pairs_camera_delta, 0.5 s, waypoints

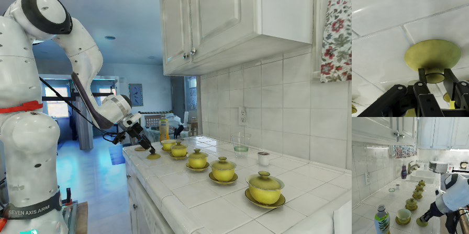R -122 175 883, 63 77 11, -9 -7 99, 28. Camera 280, -5 -99 -9

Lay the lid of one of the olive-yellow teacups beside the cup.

position x=-1 y=+3 z=-2 rotation rx=-0.4 ry=-0.1 rz=+0.2 grip=+18
